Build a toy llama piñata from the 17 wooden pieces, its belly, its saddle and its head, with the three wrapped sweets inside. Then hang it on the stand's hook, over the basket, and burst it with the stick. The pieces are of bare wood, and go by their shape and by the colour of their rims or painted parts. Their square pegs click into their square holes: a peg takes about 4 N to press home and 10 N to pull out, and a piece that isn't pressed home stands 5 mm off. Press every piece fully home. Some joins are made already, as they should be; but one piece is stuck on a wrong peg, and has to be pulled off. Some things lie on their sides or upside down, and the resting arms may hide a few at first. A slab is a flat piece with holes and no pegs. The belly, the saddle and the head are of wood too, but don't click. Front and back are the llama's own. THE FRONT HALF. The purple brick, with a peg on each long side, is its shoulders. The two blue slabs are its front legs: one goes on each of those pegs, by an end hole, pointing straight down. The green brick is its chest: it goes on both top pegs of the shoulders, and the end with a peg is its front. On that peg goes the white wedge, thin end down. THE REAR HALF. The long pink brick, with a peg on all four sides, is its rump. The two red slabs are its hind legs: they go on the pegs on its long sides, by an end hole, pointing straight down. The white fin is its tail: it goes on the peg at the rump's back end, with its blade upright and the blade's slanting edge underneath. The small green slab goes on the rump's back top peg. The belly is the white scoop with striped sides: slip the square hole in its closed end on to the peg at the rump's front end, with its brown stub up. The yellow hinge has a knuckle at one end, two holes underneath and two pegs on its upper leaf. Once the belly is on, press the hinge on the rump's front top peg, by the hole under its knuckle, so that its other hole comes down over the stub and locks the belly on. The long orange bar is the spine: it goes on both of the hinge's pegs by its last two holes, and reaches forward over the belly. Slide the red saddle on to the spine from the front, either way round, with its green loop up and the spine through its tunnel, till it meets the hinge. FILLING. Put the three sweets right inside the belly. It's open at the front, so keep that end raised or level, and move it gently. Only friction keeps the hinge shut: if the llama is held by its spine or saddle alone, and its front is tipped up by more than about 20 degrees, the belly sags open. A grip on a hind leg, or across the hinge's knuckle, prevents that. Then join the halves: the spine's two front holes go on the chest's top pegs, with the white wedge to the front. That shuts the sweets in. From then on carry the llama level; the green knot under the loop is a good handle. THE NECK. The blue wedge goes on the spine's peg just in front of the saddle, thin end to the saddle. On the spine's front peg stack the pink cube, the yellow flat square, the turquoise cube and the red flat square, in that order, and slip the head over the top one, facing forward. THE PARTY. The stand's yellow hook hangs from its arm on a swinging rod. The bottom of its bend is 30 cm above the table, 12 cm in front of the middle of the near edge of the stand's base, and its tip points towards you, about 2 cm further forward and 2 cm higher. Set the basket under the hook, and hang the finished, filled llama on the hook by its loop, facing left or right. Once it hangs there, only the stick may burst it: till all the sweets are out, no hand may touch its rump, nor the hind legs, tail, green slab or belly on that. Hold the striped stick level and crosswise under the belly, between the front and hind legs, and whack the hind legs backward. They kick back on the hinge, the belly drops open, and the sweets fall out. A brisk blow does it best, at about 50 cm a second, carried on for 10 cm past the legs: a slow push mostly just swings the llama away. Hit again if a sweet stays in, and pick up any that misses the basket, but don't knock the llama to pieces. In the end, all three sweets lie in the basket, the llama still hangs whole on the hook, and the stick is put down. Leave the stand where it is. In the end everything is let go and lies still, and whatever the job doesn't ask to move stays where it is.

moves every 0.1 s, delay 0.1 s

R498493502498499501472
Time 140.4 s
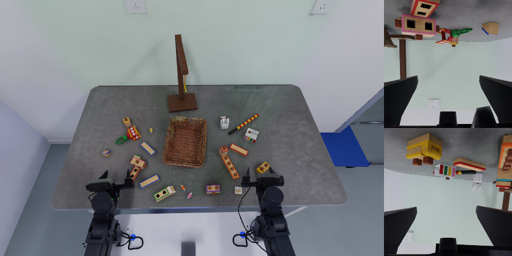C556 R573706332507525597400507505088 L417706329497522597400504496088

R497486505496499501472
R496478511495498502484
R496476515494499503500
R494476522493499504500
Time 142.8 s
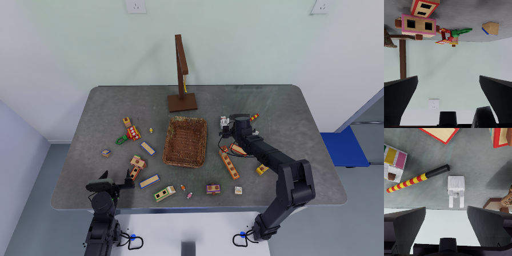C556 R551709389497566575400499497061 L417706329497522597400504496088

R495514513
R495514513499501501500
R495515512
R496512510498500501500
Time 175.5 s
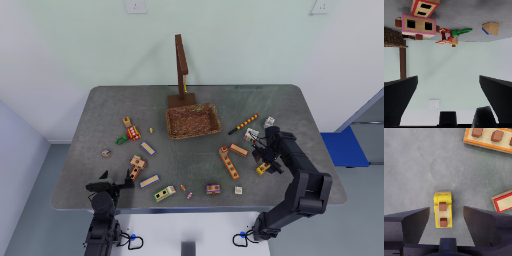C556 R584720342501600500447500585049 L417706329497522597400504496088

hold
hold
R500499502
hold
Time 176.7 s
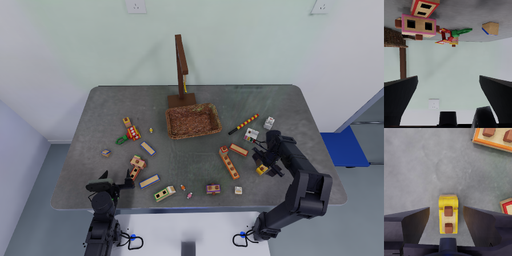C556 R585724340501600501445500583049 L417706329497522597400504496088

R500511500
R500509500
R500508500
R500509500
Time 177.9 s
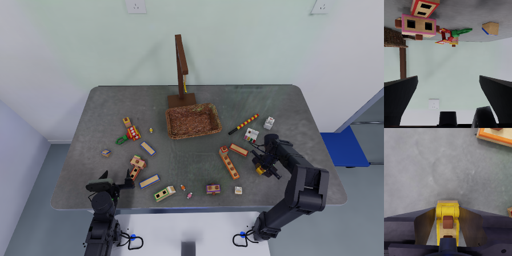C556 R585731340500600501445499583031 L417706329497522597400504496088

R500501499500500500470
R500501499499500500470
hold
hold
hold
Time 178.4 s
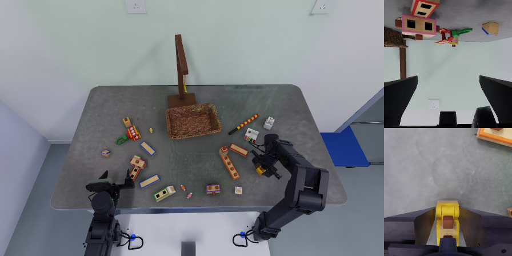C556 R585731340500600501445500583031 L417706329497522597400504496088

hold
R499488500500499500490
R498475500500498500490
R490468500499491500490
R483470498498485500490
R479477495496481500490
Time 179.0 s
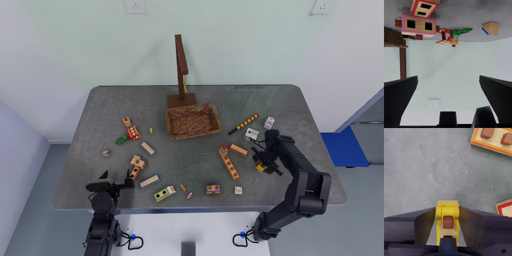C556 R582723341500600501439499579031 L417706329497522597400504496088

R480481495496480500490
R480483495497479499490
R480484495497479499490
R480485497498479499490
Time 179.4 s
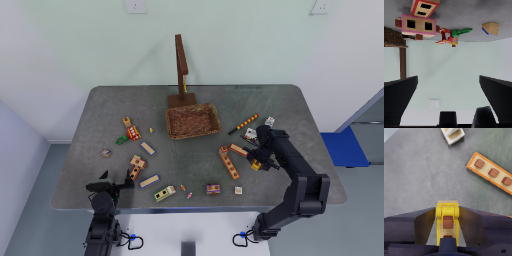C556 R574716340500600497421502561031 L417706329497522597400504496088

R479487498498480500490
R478491499498480500490
R477493500499479500490
R476495501500479500490
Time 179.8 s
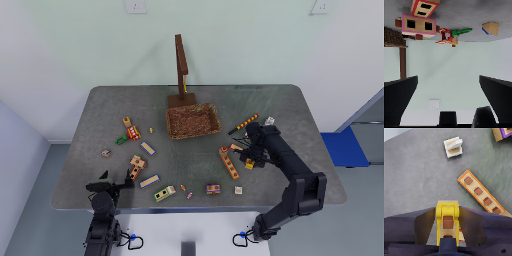C556 R564712340501600495408503538031 L417706329497522597400504496088

R475497503500479500490
R474500504500480500490
R473501504500480501490
R471502504501480501490
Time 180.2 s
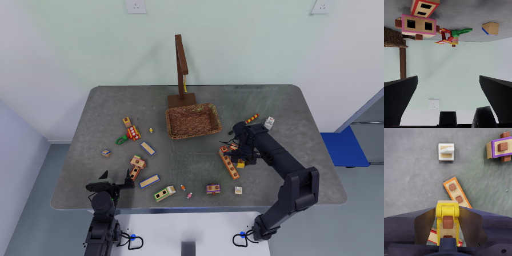C556 R554712341502600495401503512031 L417706329497522597400504496088

R469503504502479501490
R467505504502479501490
R466507504502480502490
R465508503502480502490
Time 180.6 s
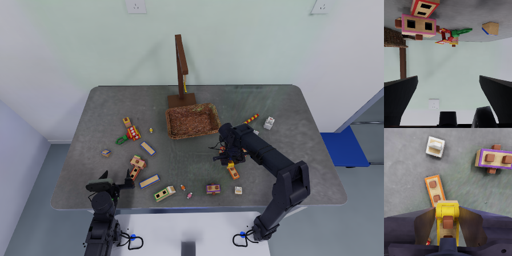C556 R541714341503600496401502485031 L417706329497522597400504496088

R464508502502480502490
R463509500502480502490
R463509498502480502490
R464509496502481502490
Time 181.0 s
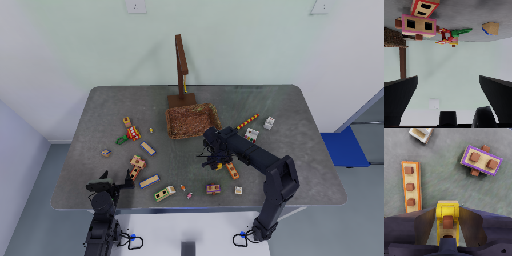C556 R527718340502600498408501460031 L417706329497522597400504496088

R468508496502483502490
R475506497501487502490
R483508498501491502490
R488510499501494502490
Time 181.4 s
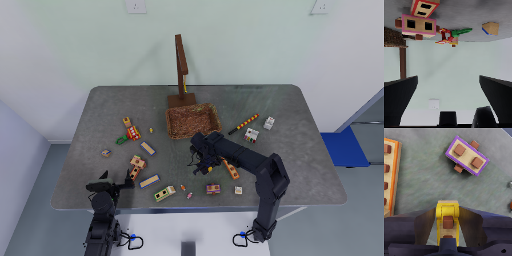C556 R517721338502600500418501442031 L417706329497522597400504496088

R490511498500495502490
R492510498500496501490
R493508498500497501490
R493507498
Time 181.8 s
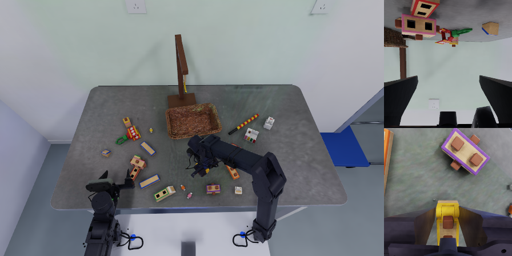C556 R514725337501600500422501438031 L417706329497522597400504496088

R494506499500498501490
R494507499500497501490
R494506498
R495504498
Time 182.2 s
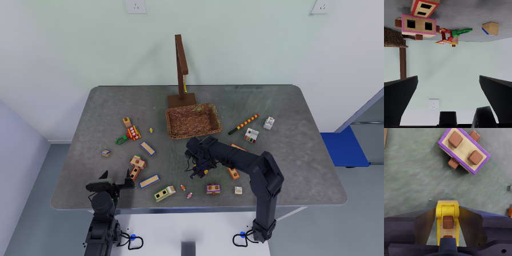C556 R512727337501600500423501436031 L417706329497522597400504496088

R497501499
hold
hold
hold
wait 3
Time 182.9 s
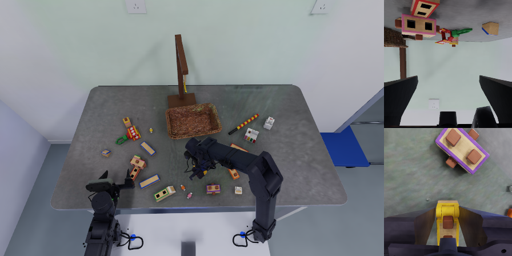C556 R512728336500600500424500435031 L417706329497522597400504496088

hold
hold
R501503499
R502506498
R502507498500501501490
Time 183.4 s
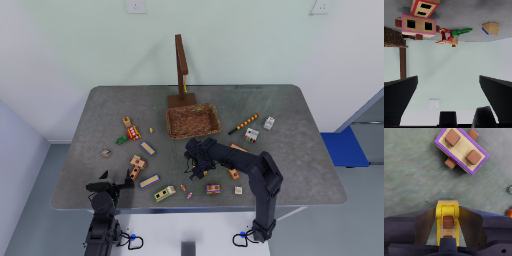C556 R512729336500600500424500435031 L417706329497522597400504496088

R502506499
R501505500
R500505501
R500503502
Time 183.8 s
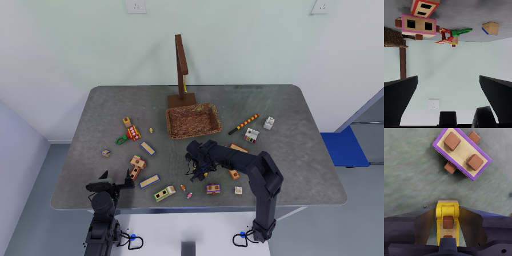C556 R512731335500600500424500435031 L417706329497522597400504496088

R500501502
hold
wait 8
R500501501500500500516
R500501501500500500516
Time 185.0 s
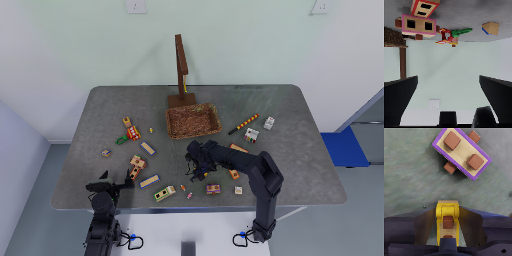C556 R512732335499600500424499436032 L417706329497522597400504496088

R500500500499500500513
R501498497
R501498496
R501497496
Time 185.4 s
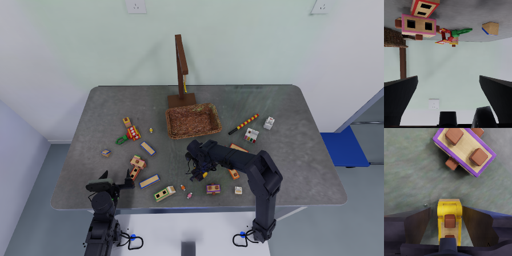C556 R512733336499600500423499436046 L417706329497522597400504496088

R501497496
R502484497 L507490501497503501461
R503471498499500499500 L514480502495507502461
R518460499499505499500 L521465505494511504476
R532458500499509499500 L526462508492513505494
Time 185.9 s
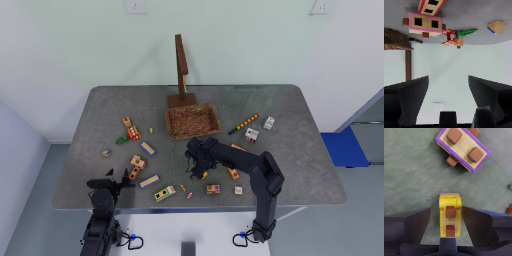C556 R512726337498600501423499437046 L420702330502528596400503501053

R539466499498511499500 L527467510492513504500
R537474496498511499500 L524474511492511504500
R536479494497511499500 L522477511493510504500
R524487494498507498500 L514484506496507503500
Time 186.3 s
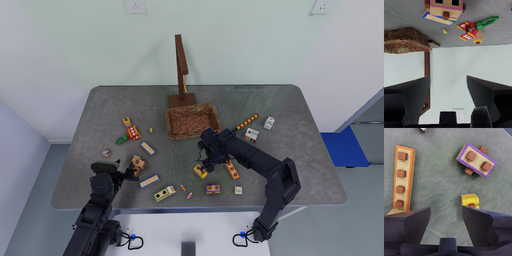C556 R526715340497600502415499448046 L430691335515539591401499517050

R523487492498507499500 L516486508496507502500
R529484490498509499500 L522484512494509503500
R536480490498511500500 L527479516495511504500
R523487490498507499500 L517485510497507503500
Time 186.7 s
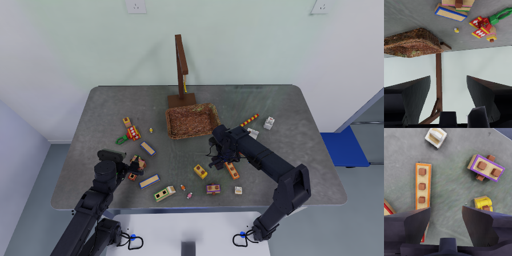C556 R538709339498600502408499460046 L438684340524547585404497529050

R522488487498507499500 L518489510496507503500
R527485485498509499500 L525488514495508503500
R535481484498512500500 L531485518495510503500
R522488486498508500500 L519490511497507502500
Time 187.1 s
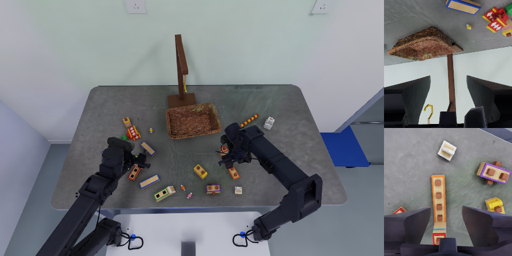C556 R546705337498600502405499469046 L445681345530553579407496538050

R520489483498508499500 L520493511497507503500
R525486479498510500500 L527494514496509504500
R532483476498512500500 L533493518495510504500
R520489482497508500500 L521494511497507502500
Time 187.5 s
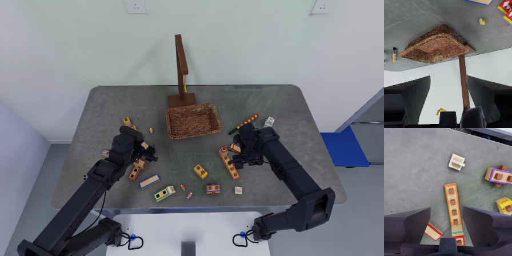C556 R557700333498600503402499482046 L455679351535559573412495547050

R517490479497508500500 L522497509497507502500
R521488475498510500500 L529499512496508503500
R527485469498513499500 L535500515495510503500
R517490477498508499500 L522500509497506502500
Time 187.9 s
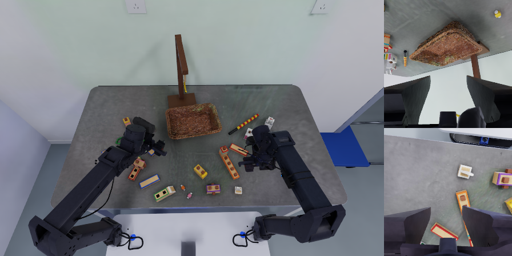C556 R566696327498600503400498495046 L465679356540564565417495556050

R506495487498503500500 L523502507497506502500
R500498493 L529503510497508503500
R499498494 L535506512496509504500
R499498494 L536509510496509504500
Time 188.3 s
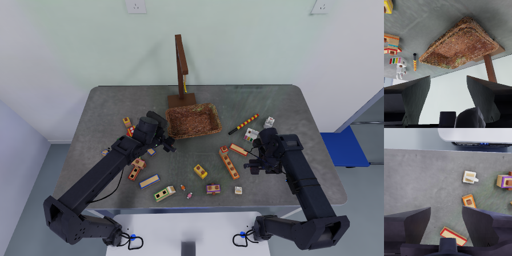C556 R569695324499600502400499500046 L475681360543569558423495564050

R499498494 L536510508496509504500
R499498494 L536512507495509503500
R499498495 L535514506495509503500
R499498495 L535516504496509503500
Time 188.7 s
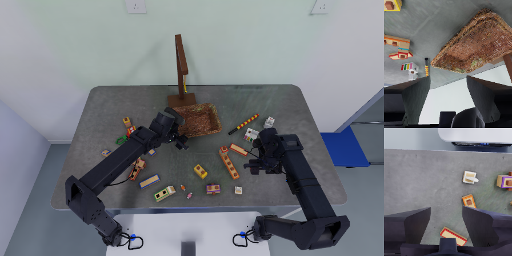C556 R569695324499600502400499500046 L488685364546574549431495572050

R499498496 L535516503496509504500
R499498496 L535517502496509504500
R499498496 L534519500496509503500
R499498496 L533521498496509503500
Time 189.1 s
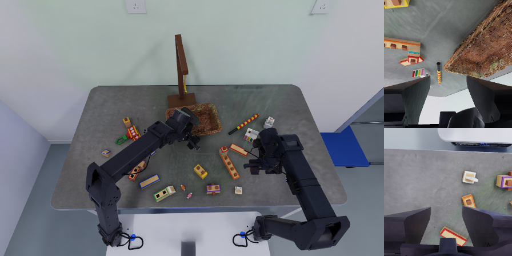C556 R569695324499600502400499500046 L502692366547578540439496579050

R499498496 L533522497496508503500
R499499497 L532523496496508503500
L531524495496508504500
L530525493496508504500
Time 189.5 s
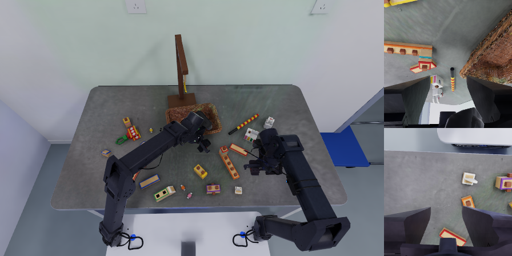C556 R569694323499600501400499500046 L514700365548582531448498585050

L529526492496508503500
L526525492496508503500
L518517495497506502500
L514515496498504502500
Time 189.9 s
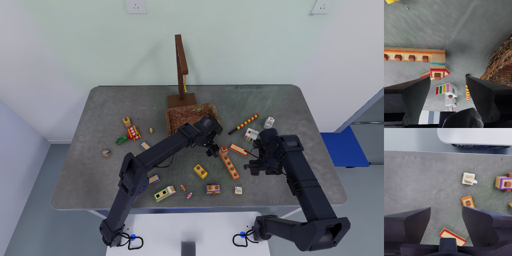C556 R569694323499600501400499500046 L524709363547585523456500590050

L513515497499503501500
L512517497498503501500
L511514498499503501500
L510510498
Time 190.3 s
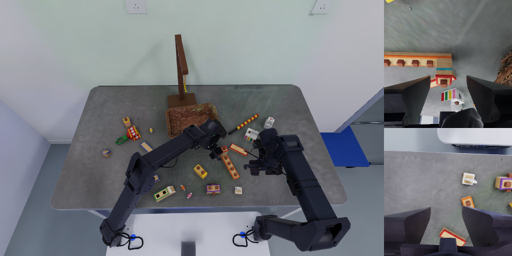C556 R569694323499600501400499500046 L528714362546586520459501591050

L508508499
L508508500499502500500
L507508500
L506509499
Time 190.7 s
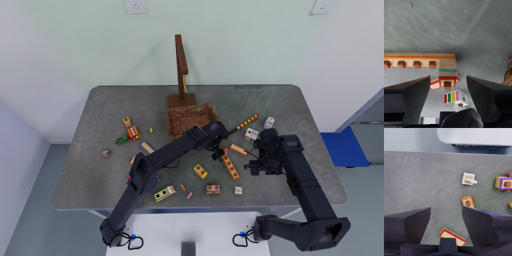C556 R569694323499600501400499500046 L531716362546586519461501592050

L507509498499502501500
L506507499
L503505499
L501504499
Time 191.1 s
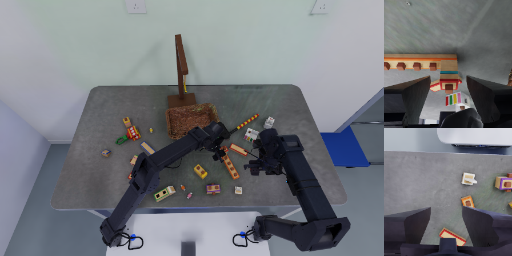C556 R569694323499600501400499500046 L532718361546587518462501592050

L501503500
L501504500
L501504500
L501503500
L501503500
L501504500
L501504500
L501504500
L501504500
L501503500
L501502500
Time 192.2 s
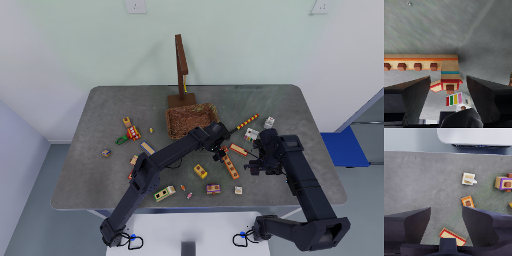C556 R569694323499600501400499500046 L533718361546587518462501592050

hold
hold
hold
hold
hold
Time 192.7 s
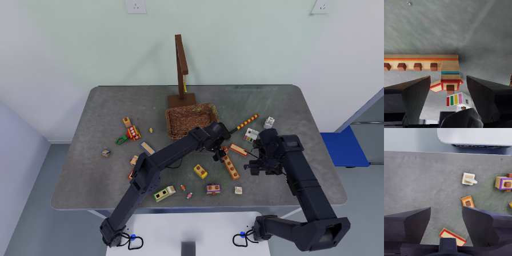C556 R569694323499600501400499500046 L533718361546587518462501593050

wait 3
L504507500
L508513500
L506511500
L506508501
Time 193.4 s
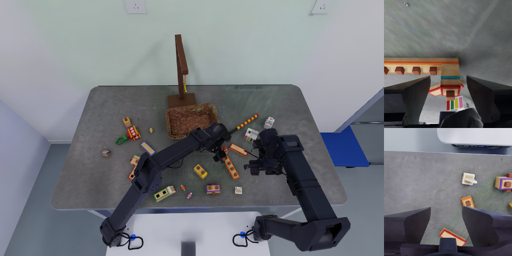C556 R569694323499600501400499500046 L534722361545588517462502593050

L508507502
L507508502
L505507502
L505505503
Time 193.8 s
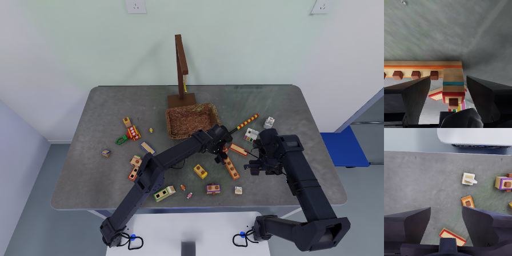C556 R569694323499600501400499500046 L536725361546588516463502593050

L505505503
L505506502
L504504502
L504503502
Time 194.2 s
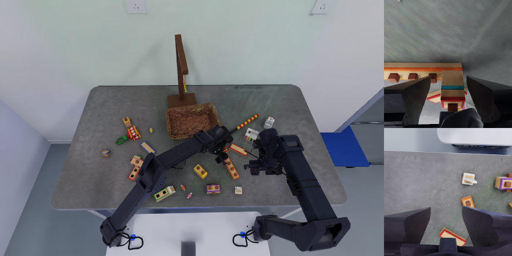C556 R569694323499600501400499500046 L537728362546587516463502593050

L504502502
L503501501500500500460
L501501501500500500460
L500502499500500501464
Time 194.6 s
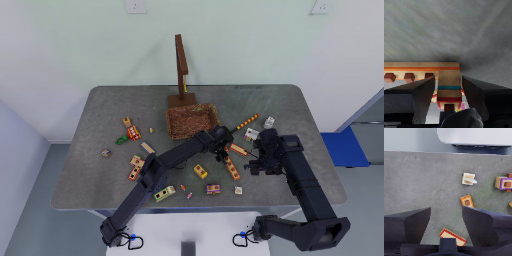C556 R569694323499600501400499500046 L538728363546587517463502593033

L500502499500500501470
L500502499500500501470
L500502499500500501470
L500502499
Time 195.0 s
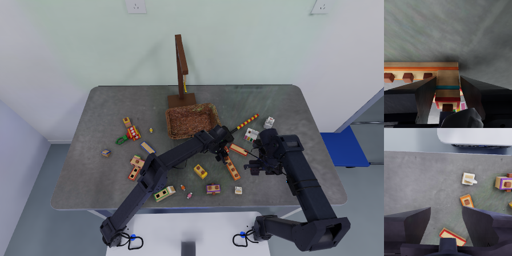C556 R569694323499600501400499500046 L538728363546587517463502593031

L499502499
L499502499
L500502499
L500502499
L500502499
L499502499
L499502499
L500502499
L500502499
L500502499
L500502499
L500502499
L499502500
L496489500499499500490
L494476500498498500490
L482475500492494500490
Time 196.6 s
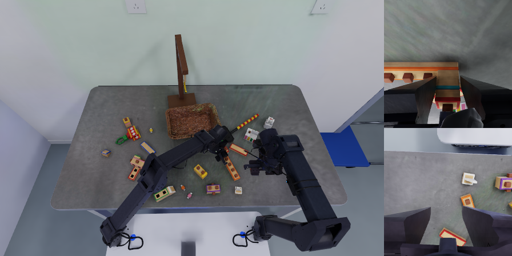C556 R569694323499600501400499500046 L537727362545588516463502593031

L470477502487490500490
L475486502489492500490
L475490500488492499490
L473490496486491498490
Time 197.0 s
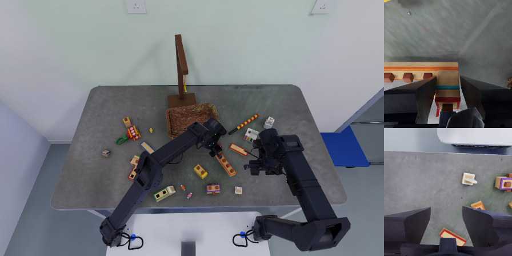C556 R569694323499600501400499500046 L528722364542590509453513587031

L467489493483488498490
L464489496483486498490
L466489493482487498490
L469488491482488498490
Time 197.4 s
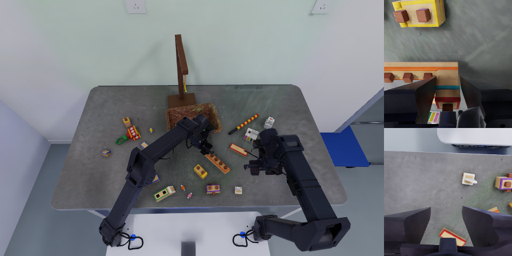C556 R569694323499600501400499500046 L515721362542591497441530575031

L470487489482487498490
L470486488483486498490
L472486487483486498490
L473485487483487497490
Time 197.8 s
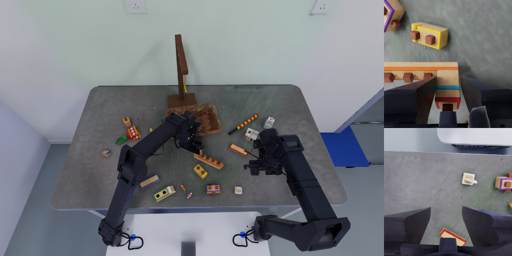C556 R569694323499600501400499500046 L502718358544588484430545555031

L474486486483487497490
L475486485483486497490
L477485485483486497490
L478485485483486497490
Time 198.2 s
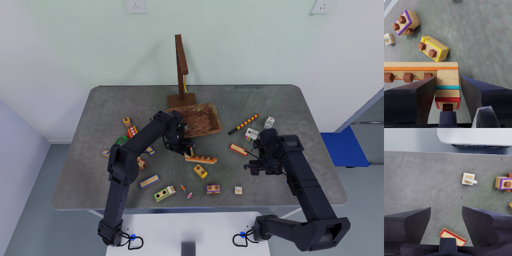C556 R569694323499600501400499500046 L492716353549583474423555531031

R491503510503501503500 L479485485483486497490
R482507519506502506500 L479485484483486497490
R474509526508503509500 L483486485485487497490
R471509528509504510500 L486487487487489497490
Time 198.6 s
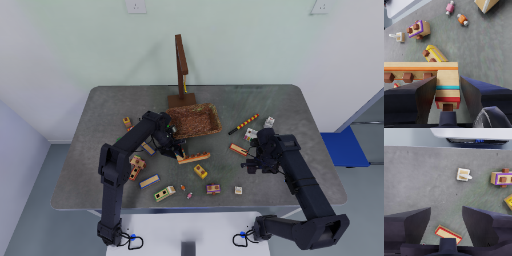C556 R564696326494600505400494501046 L483713348556576467420560505031

R471508528508504510500 L489488489488490497490
R469506526508504511500 L490488489489490497490
R467505525508503511500 L490488489489490497490
R466505525508503512500 L490488489489490497490
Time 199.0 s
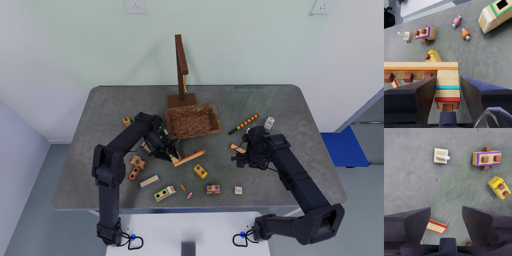C556 R552699336480597514402479503046 L477710344562570465422561484031

R478503517506502508500 L494490492492494497490
R477501515505502508500 L494490492492494497490
R470501517505502510500 L493489490491492497490
R463502520506501513500 L490488489489490497490
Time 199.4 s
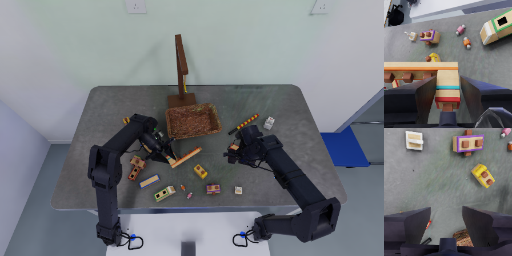C556 R544701340471594520405470504046 L475709342566565463425560472031

R477501514505501509500 L494489492493493498490
R476499512504501510500 L495490492492493497490
R469499512504500512500 L494489490490492497490
R461499513505499514500 L491489490489490497490
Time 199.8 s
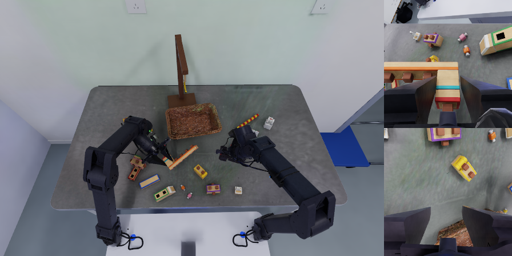C556 R533702344459588524410457503046 L472708339570561463429558459031

R460497511504499515500 L492488489489490496490
R460495510504499515500 L492488489488489496490
R462495508503499514500 L493489490488490496490
R462494505503498515500 L493489490488490496490
